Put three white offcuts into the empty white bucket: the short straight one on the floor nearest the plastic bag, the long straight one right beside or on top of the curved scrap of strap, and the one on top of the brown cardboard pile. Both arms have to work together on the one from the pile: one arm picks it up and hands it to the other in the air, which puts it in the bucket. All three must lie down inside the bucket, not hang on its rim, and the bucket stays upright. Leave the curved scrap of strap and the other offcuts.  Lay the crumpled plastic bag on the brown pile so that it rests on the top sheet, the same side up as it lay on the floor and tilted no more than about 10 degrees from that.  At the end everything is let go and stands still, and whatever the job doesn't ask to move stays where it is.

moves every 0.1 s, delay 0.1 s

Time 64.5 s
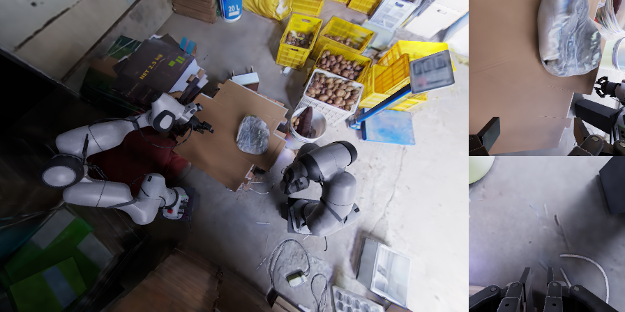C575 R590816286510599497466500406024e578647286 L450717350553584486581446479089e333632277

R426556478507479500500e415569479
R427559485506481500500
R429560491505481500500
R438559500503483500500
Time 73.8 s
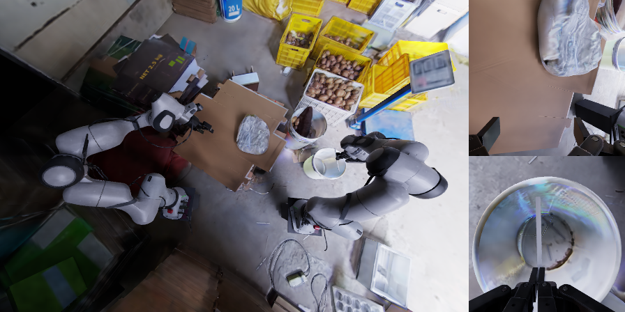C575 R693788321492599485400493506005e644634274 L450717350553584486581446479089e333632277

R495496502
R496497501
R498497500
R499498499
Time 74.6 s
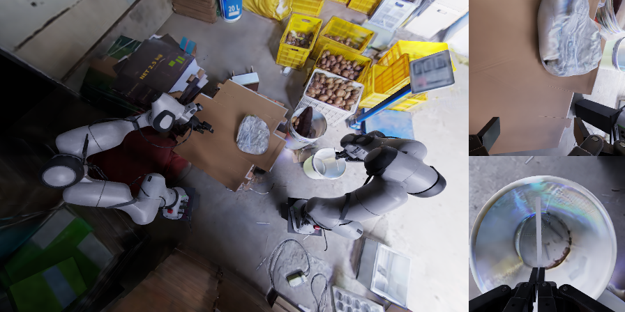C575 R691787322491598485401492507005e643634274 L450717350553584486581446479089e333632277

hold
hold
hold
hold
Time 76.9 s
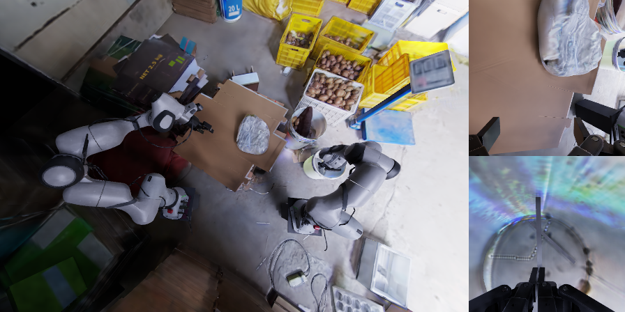C575 R686847314489597480401491508005e656678293 L450717350553584486581446479089e333632277

R503548509504501500495
R503540508504501500495
R503529508504501499495
R502521508504501499495
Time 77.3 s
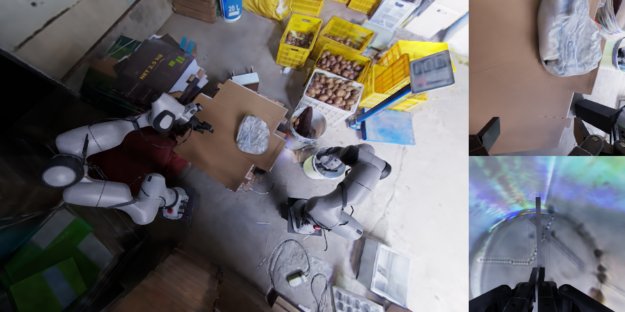C575 R687857314489597481401490508005e657687293 L450717350553584486581446479088e333632277

R501515508503501499519
R500511507503501499519
R499510506503501499518
R498510505503501500508
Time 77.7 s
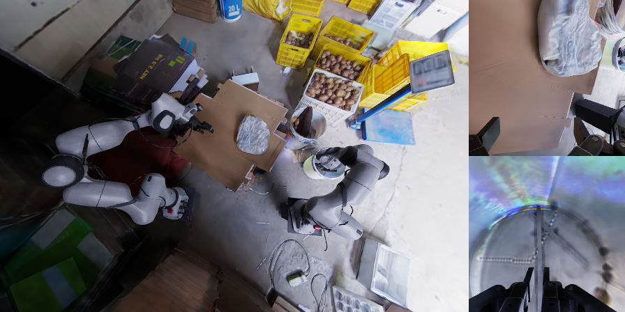C575 R687858315489598482401491508024e658690293 L450717350553584486581446479088e333632277

R498510503
R499508501
R501505500
R501502501
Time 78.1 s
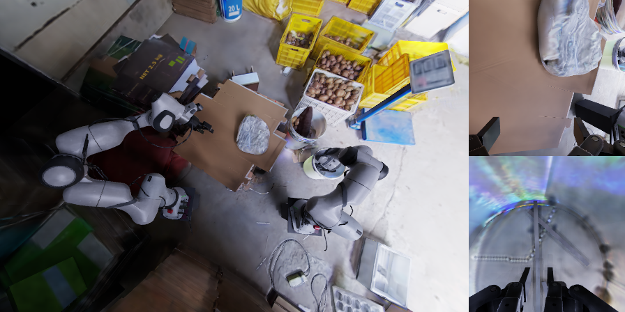C575 R687860315489598484401490509024e658691293 L450717350553584486581446479088e333632277

hold
R500498502
R500498500
R499498499
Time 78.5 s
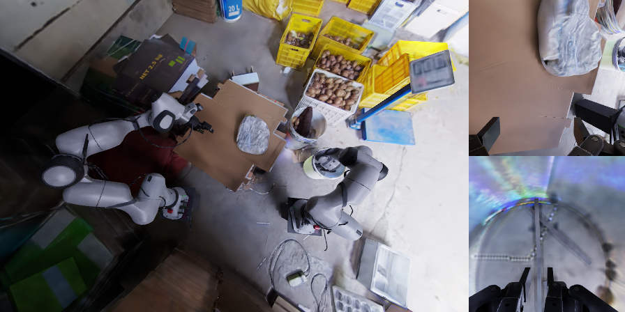C575 R687861316489598485401490509024e659692293 L450717350553584486581446479088e333632277

R499498498
R499498498
R499498498
R499498498
R499498498
R499490499
R500482501
R500465504500500499500
R499450505
R498431507501500499500
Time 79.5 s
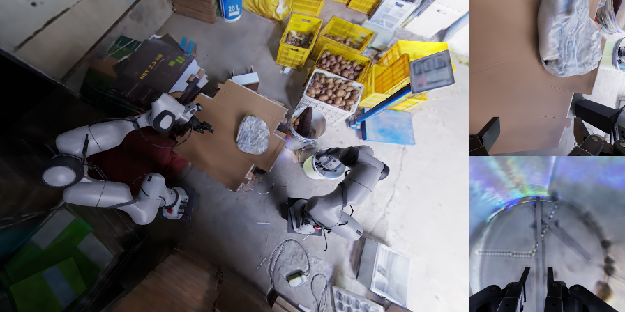C575 R688856318490598486401491509024e658687292 L450717350553584486581446479088e333632277

R497418508
R495409507501500499500
R493404505
R492403503500500499500e467415484
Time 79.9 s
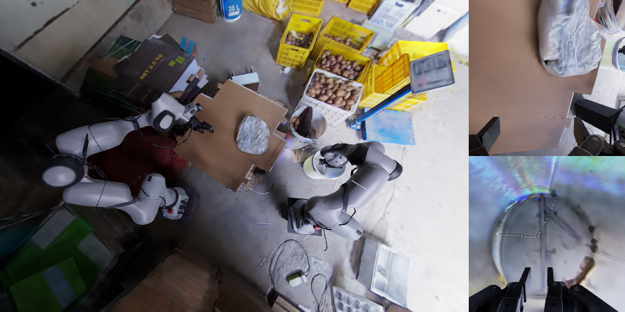C575 R690832324492599490401493508024e654667290 L450717350553584486581446479088e333632277

R492403501e463418481
R491409500500500499540
R490414500500501499540
R491425499500501499540
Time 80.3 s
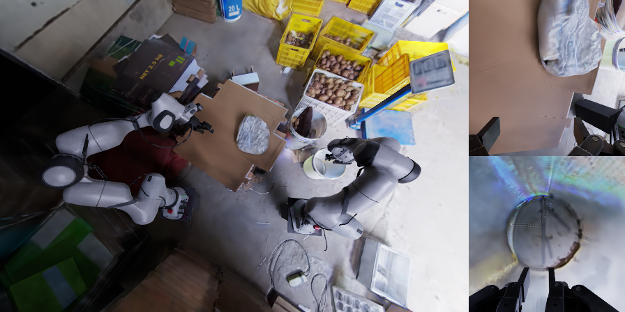C575 R690809328494599491400494507037e648650285 L450717350553584486581446479088e333632277

R492433498500502500540
R493444497499502500540
R494452497499502500533
R495463497499502499523
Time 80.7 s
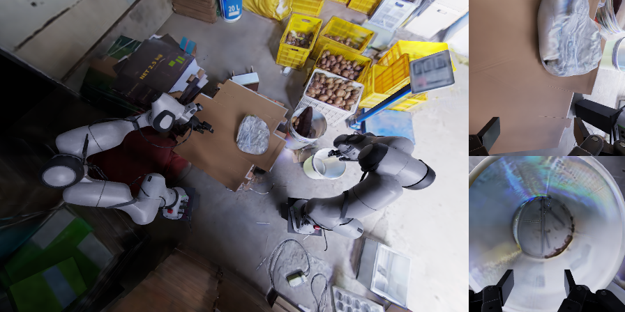C575 R689792329494600493400495506075e642638279 L450717350553584486581446479088e333632277

R496471497499502499514
R496481495498502499500
R496489494498503500500
R497493494497503500500
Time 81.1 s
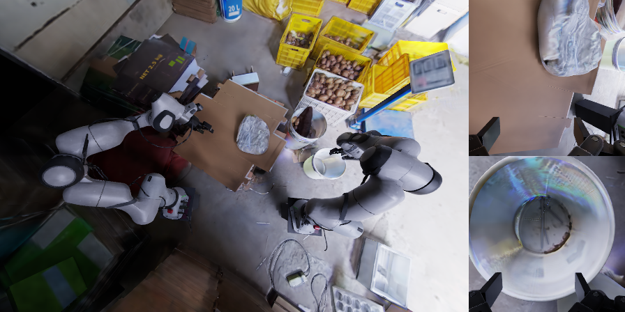C575 R689786330494600494400495506088e639633276 L450717350553584486581446479088e333632277

R498495495497503500500
R498495496498502499500
R499495497498502499500
R499495497
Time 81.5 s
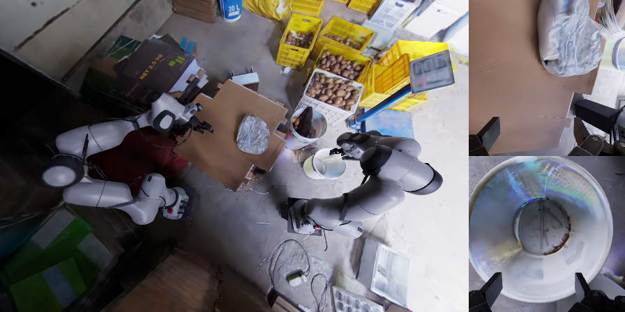C575 R689786329495600493400495507088e639633276 L450717350553584486581446479088e333632277

R499495498
R499496499
R500498499
hold
